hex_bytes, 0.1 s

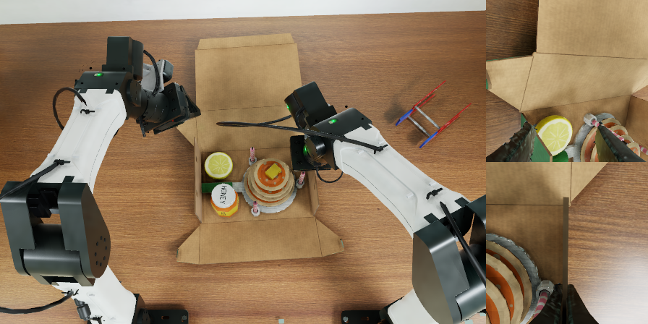R 117 782 315, 0 97 25, 100 -1 6, 2. L -140 739 395, 49 83 26, 84 -53 11, 44. Camera 867, -3 93 36, 100 3 0

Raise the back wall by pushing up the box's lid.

800800800800800800FFF8947BF84D7148027C3893
